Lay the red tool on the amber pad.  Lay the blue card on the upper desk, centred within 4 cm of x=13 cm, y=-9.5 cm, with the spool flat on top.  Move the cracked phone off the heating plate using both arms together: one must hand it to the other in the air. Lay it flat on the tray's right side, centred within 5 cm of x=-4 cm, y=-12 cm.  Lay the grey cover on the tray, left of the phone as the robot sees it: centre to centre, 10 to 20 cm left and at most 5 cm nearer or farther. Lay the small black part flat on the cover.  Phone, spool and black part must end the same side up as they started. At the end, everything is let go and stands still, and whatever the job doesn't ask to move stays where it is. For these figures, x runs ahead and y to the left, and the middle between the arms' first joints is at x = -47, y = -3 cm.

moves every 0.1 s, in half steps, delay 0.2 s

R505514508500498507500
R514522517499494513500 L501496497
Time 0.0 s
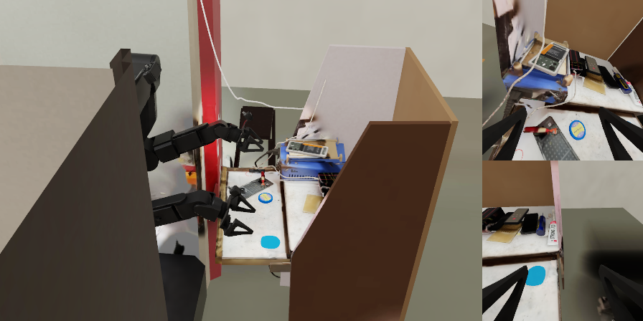C534 R514772570593537492491502400100e397783569 L526771681592537488499472404099e410784695

R522540531498490523500 L501496497
R532548541498486530500
R527530527498492518500
R525532527498492518500
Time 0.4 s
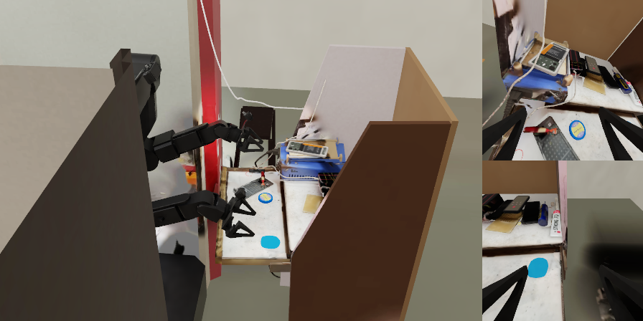C534 R515779574587549496495501400100e400783569 L526771681592537488499472404099e410784695

R524548537497488528500
R527534535497490521500
R529532534499490520500
R525546539499490527500
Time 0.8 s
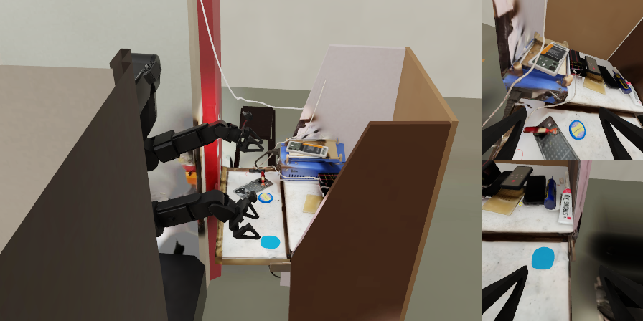C534 R519787579578563501502499400100e408782569 L526771681592537488499472404099e410784695

R526538533500492522500
R525528534501492516500
R518530527499492517500
R519528526499492517500
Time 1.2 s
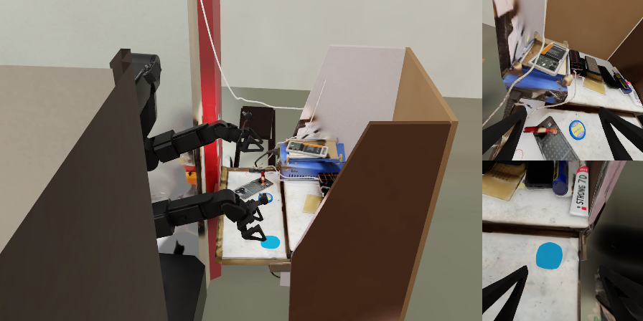C534 R523795585567574504507499400100e416782569 L526771681592537488499472404099e410784695

R518520524500494512500
R516512521501494509500
R510512520501494509493
R513508516500496507493
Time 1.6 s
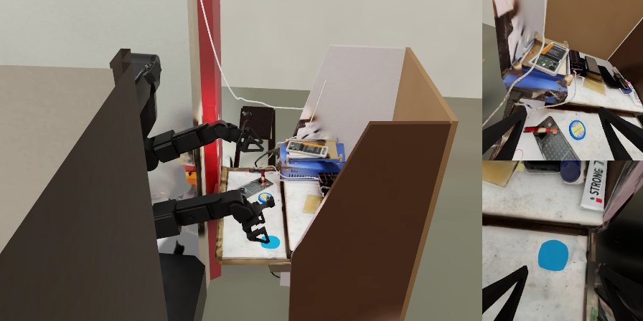C534 R525801588559580506512499401100e422781570 L526771681592537488499472404099e410784695

R511506517500496507500
R512506518501496504500
R512506518501496504500
R510504515
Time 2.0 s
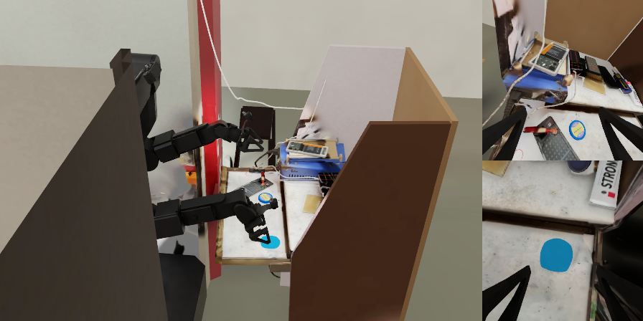C534 R526803590554584507514500401092e424780570 L526771681592537488499472404099e410784695

R510496512
R508494509
R507494507
R507494507
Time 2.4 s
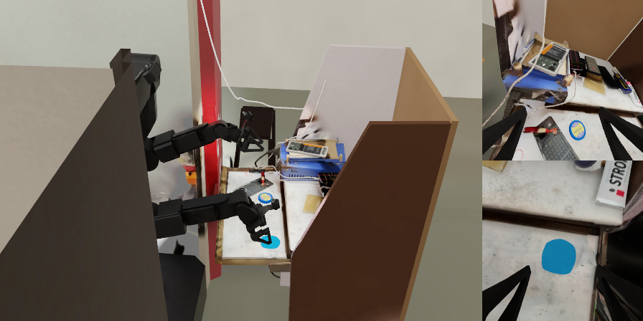C534 R527805591553585508515500401092e426780571 L526771681592537488499472404099e410784695

R505492508
R504494507
R503496505
hold
hold
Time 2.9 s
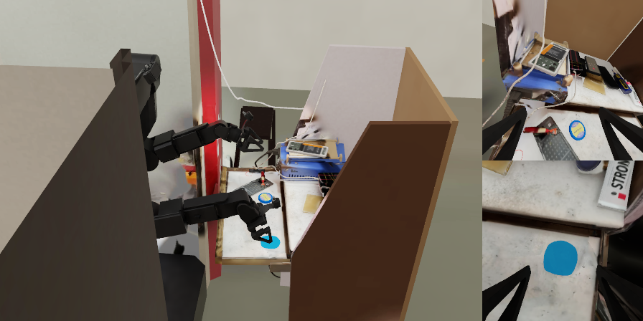C534 R528804592553584508515500401092e426780571 L526771681592537488499472404099e410784695

hold
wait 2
R508526502e507498503
R523574506e516496506
R522594507e520496509
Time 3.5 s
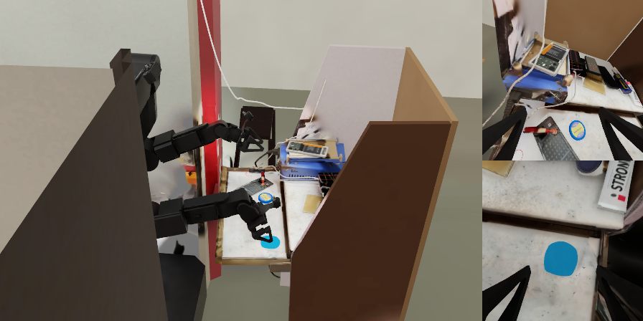C534 R528804592554584509515500401092e427780571 L526771681592537488499472404099e410784695

R502568503498500511500e512498504
R496526498497500507500
R501506494
R502502496
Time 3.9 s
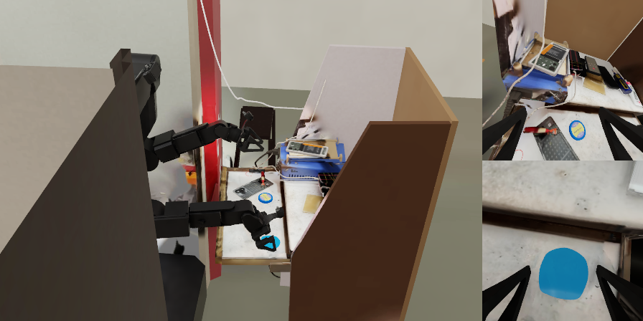C534 R531816594553585509516501401092e429779572 L526771681592537488499472404099e410784695

R499502496
R499502496
R499502496
R499502496
R498502497
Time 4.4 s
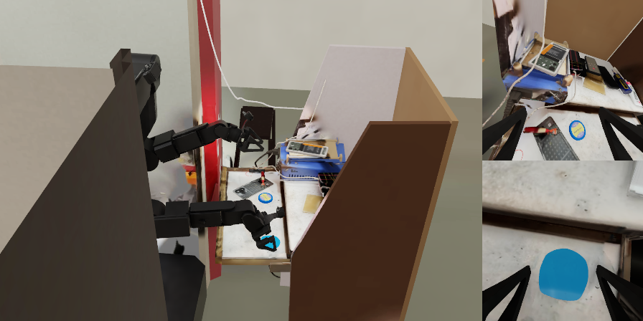C534 R532816594552585509516501401092e430779572 L526771681592537488499472404099e410784695

R499502496
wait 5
R499502498500500500492
R499502498500500500492
R498502501500500500485
R498500501500500500485
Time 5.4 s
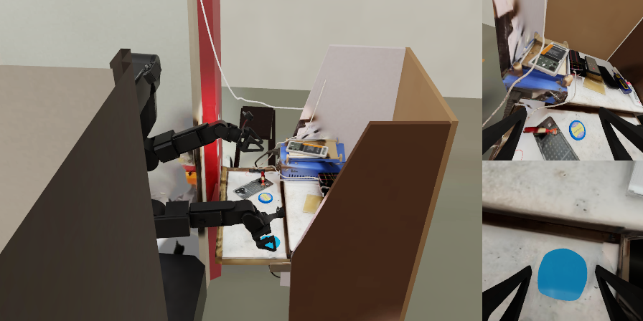C534 R532816593552585508516500401087e430779572 L526771681592537488499472404099e410784695

R498502501501500502485
R498500501500500500485
R500500500500500500485
R498500501500500500485
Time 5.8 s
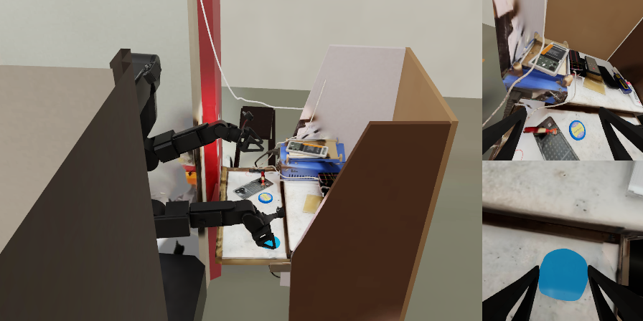C534 R532816593553585508516500401067e430779572 L526771681592537488499472404099e410784695

R500500500500500500492
R500500500500500500492
R500500500500500500492
hold
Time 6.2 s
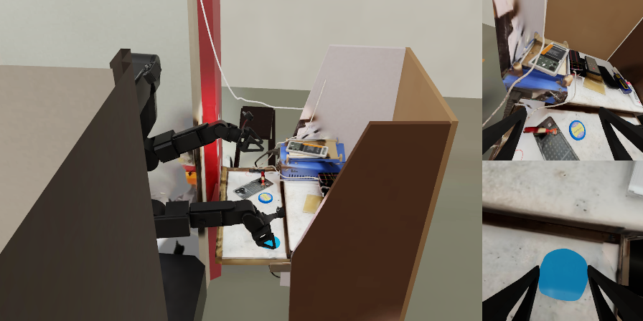C534 R532816593553585508516500401067e430779572 L526771681592537488499472404099e410784695

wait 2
R503478501
R508458502
R519432504
R532410508503498493490
R559396521503496491490
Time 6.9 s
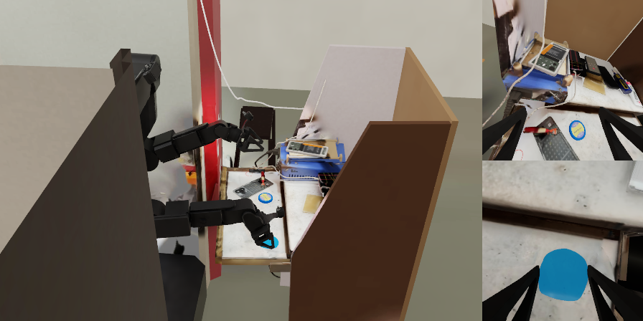C534 R530815593549587508516500401067e431779572 L526771681592537488499472404099e410784695

R574396533502492492490
R581430543503490493490
R576470546504492495490e575462506
R560504540501494502490e563464504
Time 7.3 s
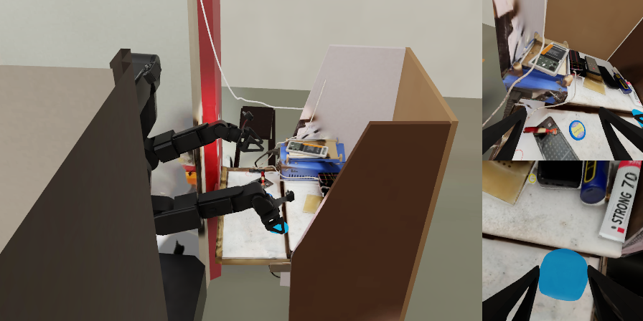C534 R541797596551585509519499402067e441775573 L526771681592537488499472404099e410784695

R533508521498494504490
R531506518
R533508521
R534510526500496500490
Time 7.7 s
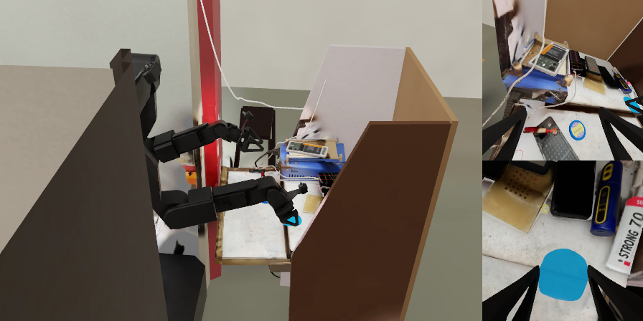C534 R551796601551585512522500403067e452769573 L526771681592537488499472404099e410784695

R523504521
R513510513
R510512508e512490492
R508512509e513488491
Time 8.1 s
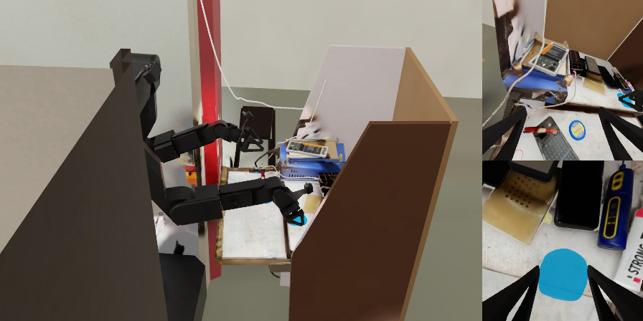C534 R556799604551585513524500403067e456766575 L526771681592537488499472404099e410784695

R510508505
R510504493
R506506494
R507506496
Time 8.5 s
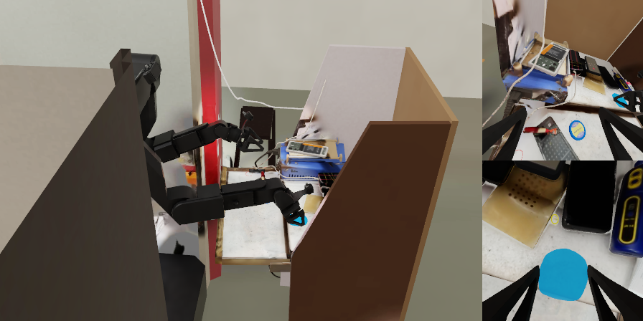C534 R556802607551585514525501403067e458765575 L526771681592537488499472404099e410784695

R506506494
R504502495
R505496497
R505494497
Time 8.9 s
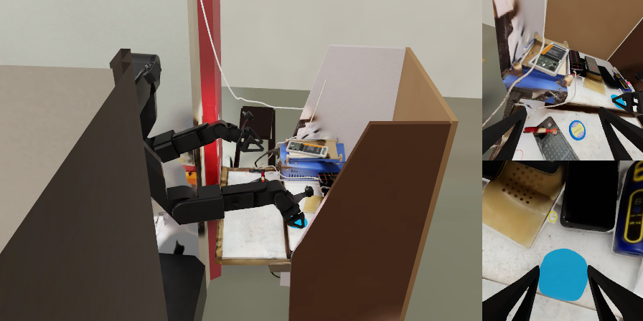C534 R557804607550585514525501403067e458765575 L526771681592537488499472404099e410784695

R505494497e505494490
R505494497502500499519
R505496492499500498519
R505496490499502498514
R504496495
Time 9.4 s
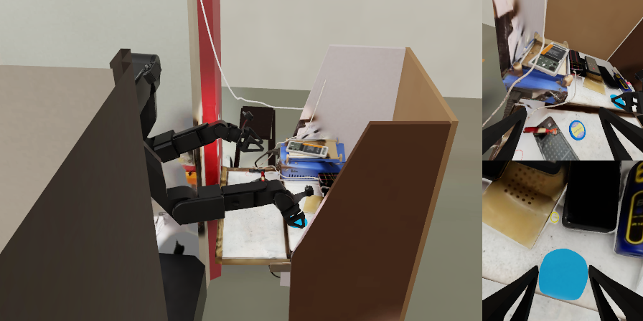C534 R557804607551585514525501403076e458765574 L526771681592537488499472404099e410784695

R503496498
hold
hold
hold
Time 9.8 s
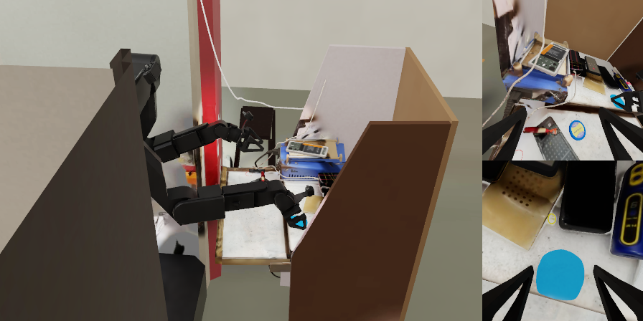C534 R557803606551585513525500403084e458764574 L526771681592537488499472404099e411784695

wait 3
R490478499 L518498498502502503500
R481458496 L536496496504502507500
R466444499502488492500 L560488497507504507500
R446454502501478490500 L571492495509506511500e592490531
R446476495498482494500 L560498501508504509500e577488533
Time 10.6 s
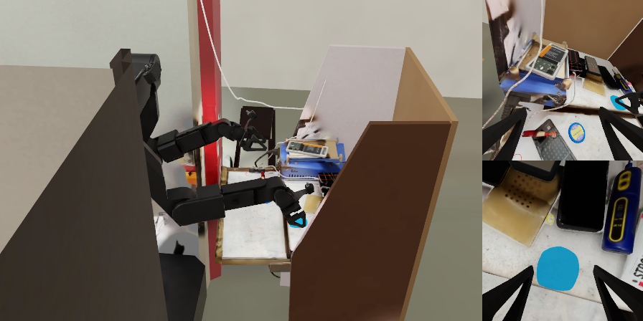C534 R556798606551585513526500403084e457765572 L530769680591539487498473404099e416784695

R450484497497480492500 L561502498511506510500
R449482507498474489500 L565512493509506513500
R446490504499476491500 L569506493509506513500
R442494499497476492500 L568506498510504512500
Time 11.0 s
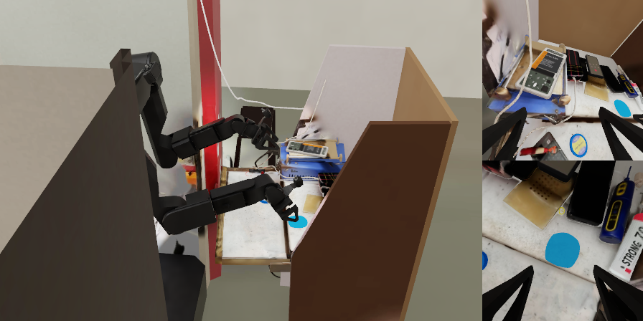C534 R547792605553582520540497408084e450768565 L542768679588546485496476403099e431782698

R440488503498472489500 L570514497510506512500
R448488505499476491500 L557518496509506513500
R445490500497474492500 L549516502508502512489
R438486504498466489500 L542516499507502510489
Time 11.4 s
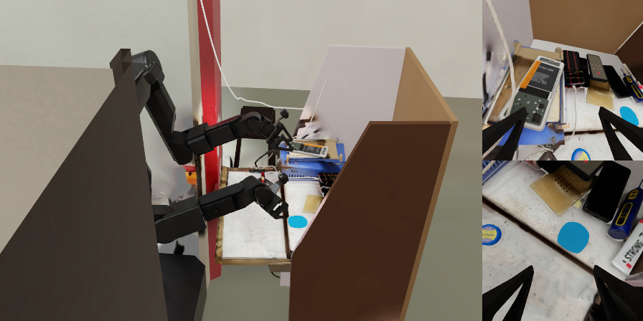C534 R537790604553580529555493417084e442770557 L555767677584552485494481402099e446777699

R442486495496464486500 L527514501506502506493
R448490491494464487500 L512510507
R466490491495464489500 L499512510
R478488493495464489500 L498512508
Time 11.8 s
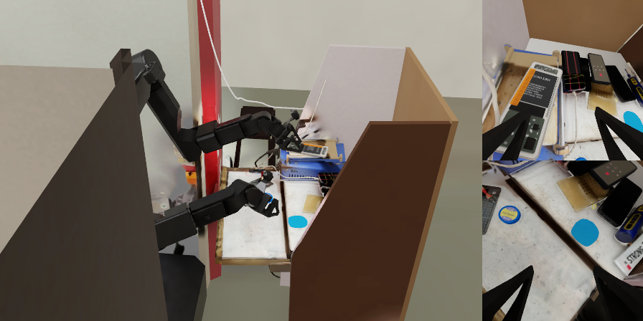C534 R527788604551576540573486433084e437768548 L562768675581556484493482402088e454774699

R491490487495464489505 L498510508
R501482483495464489505 L498510508
R502490477493468490505 L499508506
R500494478495468489500 L499506503
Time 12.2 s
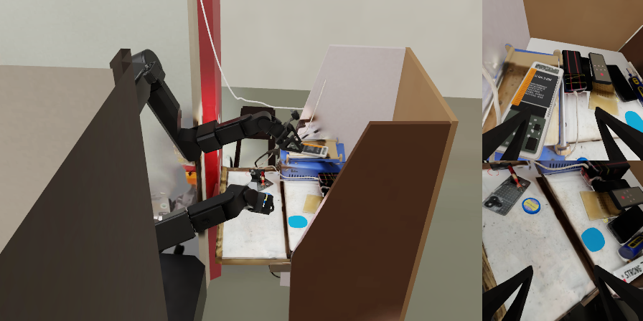C534 R522785603545573552587477456087e437762538 L562769676581557485493483402088e454774699

R500496478493466490500 L498504501
R502492477492466491500
R505490478492468488500
R501490480495468489500
